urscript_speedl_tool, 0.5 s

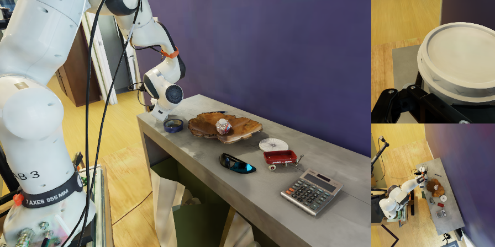R -172 446 1071, -31 50 81, 94 0 35, 85. Camera 501, -4 45 89, 100 9 0

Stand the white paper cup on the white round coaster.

speedl(in_tool([0.044, -0.002, -0.025, -0.01, 0.00, 0.00]), a=5)
rq_move(53)
